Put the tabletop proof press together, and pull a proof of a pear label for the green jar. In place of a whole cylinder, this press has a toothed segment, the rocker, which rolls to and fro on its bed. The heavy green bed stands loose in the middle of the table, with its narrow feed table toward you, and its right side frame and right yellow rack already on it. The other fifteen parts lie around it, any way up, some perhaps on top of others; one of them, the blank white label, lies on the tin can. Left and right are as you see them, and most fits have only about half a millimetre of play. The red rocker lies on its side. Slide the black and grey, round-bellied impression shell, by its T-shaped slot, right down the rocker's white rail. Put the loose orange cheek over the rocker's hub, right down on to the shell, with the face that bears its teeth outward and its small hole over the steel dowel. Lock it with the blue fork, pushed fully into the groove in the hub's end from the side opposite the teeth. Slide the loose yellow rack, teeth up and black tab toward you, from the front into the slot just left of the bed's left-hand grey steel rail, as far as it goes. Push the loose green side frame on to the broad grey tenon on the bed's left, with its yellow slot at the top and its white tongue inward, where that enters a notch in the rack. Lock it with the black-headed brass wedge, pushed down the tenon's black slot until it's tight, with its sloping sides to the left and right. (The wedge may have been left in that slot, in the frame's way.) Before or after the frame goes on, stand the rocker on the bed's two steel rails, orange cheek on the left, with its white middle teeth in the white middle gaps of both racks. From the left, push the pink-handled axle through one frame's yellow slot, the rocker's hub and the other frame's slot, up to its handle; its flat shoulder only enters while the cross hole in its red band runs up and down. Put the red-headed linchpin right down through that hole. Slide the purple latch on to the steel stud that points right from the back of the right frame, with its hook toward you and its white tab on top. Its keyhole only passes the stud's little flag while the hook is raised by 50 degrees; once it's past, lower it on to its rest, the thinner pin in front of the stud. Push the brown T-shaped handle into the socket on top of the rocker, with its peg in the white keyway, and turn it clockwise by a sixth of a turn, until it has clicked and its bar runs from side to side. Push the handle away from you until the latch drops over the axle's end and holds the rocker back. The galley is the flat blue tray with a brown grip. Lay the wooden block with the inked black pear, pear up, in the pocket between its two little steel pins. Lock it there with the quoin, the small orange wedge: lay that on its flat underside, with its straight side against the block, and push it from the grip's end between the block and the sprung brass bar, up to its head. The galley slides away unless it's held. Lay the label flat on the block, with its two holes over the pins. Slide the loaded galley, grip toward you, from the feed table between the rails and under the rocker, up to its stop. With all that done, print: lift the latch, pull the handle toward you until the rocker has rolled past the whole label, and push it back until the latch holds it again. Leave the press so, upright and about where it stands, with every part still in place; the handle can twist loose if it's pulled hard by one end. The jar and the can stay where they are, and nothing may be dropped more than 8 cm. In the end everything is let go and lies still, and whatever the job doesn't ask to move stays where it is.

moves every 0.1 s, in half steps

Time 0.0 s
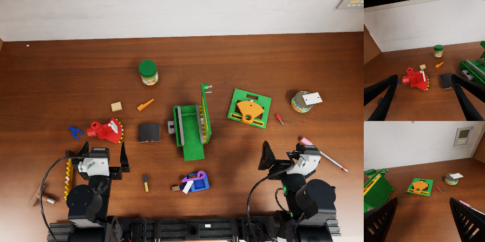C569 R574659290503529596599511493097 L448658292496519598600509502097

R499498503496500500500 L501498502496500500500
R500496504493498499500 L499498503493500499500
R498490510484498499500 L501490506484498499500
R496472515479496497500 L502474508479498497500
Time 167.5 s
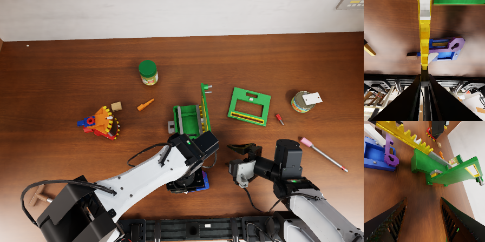C569 R538683289427551546506438578061 L505683260504596473599499512013

L500502518
L498502523
L498502523
L499500521
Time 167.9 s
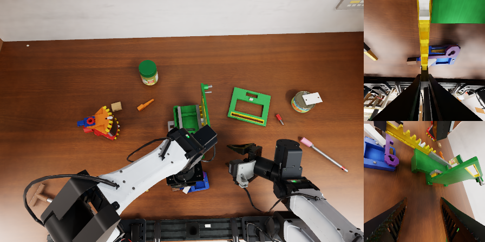C569 R538683289427551546506438578061 L505683264505596474599499513013

L499500516
L499500516
L499500516
L498500514
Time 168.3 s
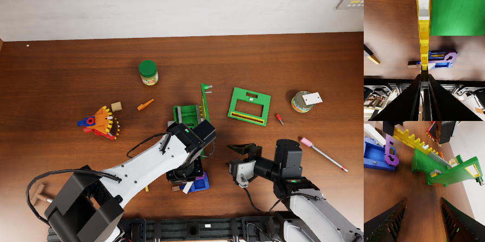C569 R538683289427551546506438578061 L505683267505597474599499513013

L499498512
L499498507
hold
hold
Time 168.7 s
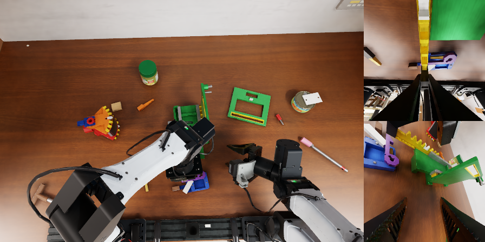C569 R538683289427551546506438578061 L505683268504596474599499513013

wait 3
L502500504
L501500506
L502502508
L501502515
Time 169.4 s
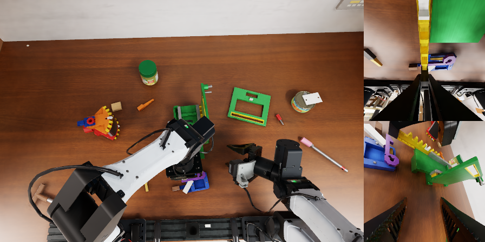C569 R538683289427551546506438578061 L505683269504597474599499512013

L500500522
L498500528
L499502531
L498502529
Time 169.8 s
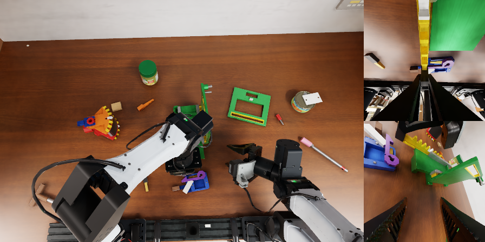C569 R538683289427551546506438578061 L504683272504596473599499512013

L499502527
L500502522
L500500522
L500500520
